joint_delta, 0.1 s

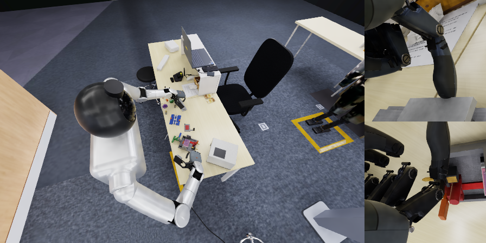R joints -42 -34 67 -82 30 26 -29, 322 -159 71, -31 13 -94, 39 92 0, 36, tips 22 90 50, 6 150 132, -22 87 78, -43 102 82, -63 120 75. L joints -30 22 -15 -53 -64 -24 -1, 482 420 32, -2 13 -99, -100 -8 1, 40, tips 20 -58 59, 15 -142 139, -18 -101 59, -38 -117 63, -56 -130 67. Camera 177 -462 1081, 19 52 -83, 94 -34 0

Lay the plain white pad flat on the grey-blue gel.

R500500500500500500500504t500500500i500499500 L519510508423510453514460t500500499
